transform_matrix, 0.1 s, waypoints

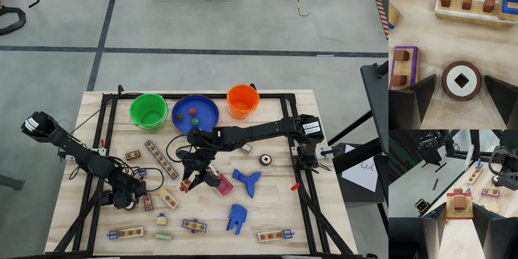R -121 43 194, -70 54 -47, 70 64 -31, 31. L -159 299 16, -46 -11 -88, -24 97 0, 68. Camera -297 9 1021, 43 1 -90, -1 -100 -2
right matrix: -0.136 0.700 -0.701 -0.121 0.548 0.643 0.536 0.043 0.826 -0.311 -0.471 0.194; gripper: 0.031
left matrix: -0.853 -0.238 -0.464 -0.159 -0.210 0.971 -0.111 0.299 0.477 0.003 -0.879 0.016; gripper: 0.068

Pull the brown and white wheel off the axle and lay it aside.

right matrix: -0.131 0.698 -0.704 -0.123 0.544 0.644 0.538 0.043 0.829 -0.312 -0.464 0.197; gripper: 0.015
left matrix: -0.856 -0.233 -0.462 -0.158 -0.205 0.972 -0.111 0.299 0.475 0.000 -0.880 0.017; gripper: 0.070
